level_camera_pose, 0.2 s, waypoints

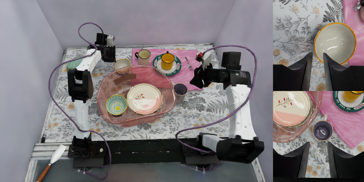R 259 700 482, -59 59 56, 70 1 72, 33. L -175 879 763, 26 78 57, 96 -18 -19, 21. Camera 982, -2 86 51, 100 2 0
R565675370441559556570501572033 L456720441526578557596482481021

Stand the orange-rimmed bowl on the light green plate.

R565675370441559556570501572034 L455719444522575562598484485021
